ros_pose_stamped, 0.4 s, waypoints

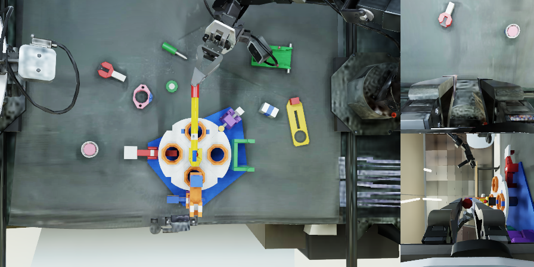R 5 -30 152, -91 41 3, -3 -1 -100, 16. L -7 287 241, 0 -8 -100, -100 0 0, 25. Camera -122 0 852, 3 -6 -100, 0 -100 6
right_pose: {position: {x: 0.0051, y: -0.0299, z: 0.1524}, orientation: {x: -0.590, y: -0.373, z: 0.394, w: 0.598}}
right_gripper: {position: 0.0160}
left_pose: {position: {x: -0.0073, y: 0.2874, z: 0.2410}, orientation: {x: 0.707, y: -0.706, z: 0.029, w: 0.029}}
left_gripper: {position: 0.0255}

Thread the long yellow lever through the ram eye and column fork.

right_pose: {position: {x: 0.0026, y: -0.0296, z: 0.1512}, orientation: {x: -0.594, y: -0.367, z: 0.394, w: 0.598}}
right_gripper: {position: 0.0000}
left_pose: {position: {x: -0.0070, y: 0.2877, z: 0.2411}, orientation: {x: 0.705, y: -0.708, z: 0.029, w: 0.028}}
left_gripper: {position: 0.0260}
